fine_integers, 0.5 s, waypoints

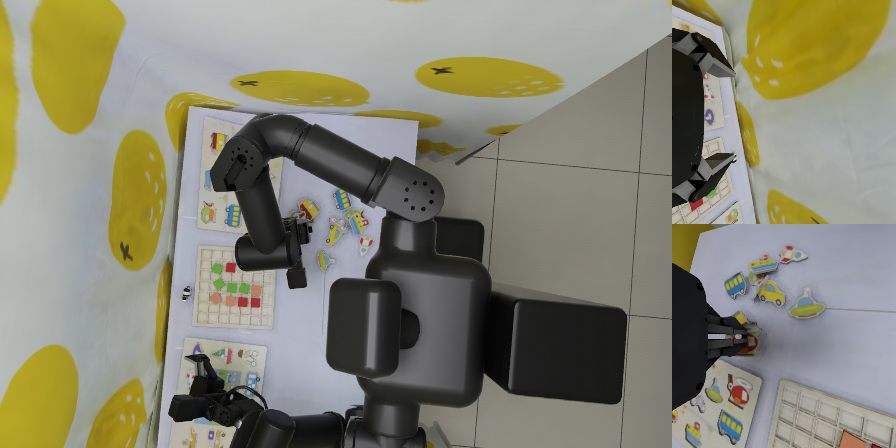R 231 -177 59, -5 -26 -97, 97 21 -10, 7. L 463 215 222, 81 -14 -57, -17 -99 1, 107. Camera 129 -119 1473, 0 -5 -100, -100 -10 0
23140,-17684,5857,18657,23453,-3514,720,46343,21524,22180,26959,-2149,14163,10660

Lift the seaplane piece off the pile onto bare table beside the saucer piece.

22659,-13486,3785,21861,22533,-435,0,46343,21524,22180,26959,-2149,14163,10660
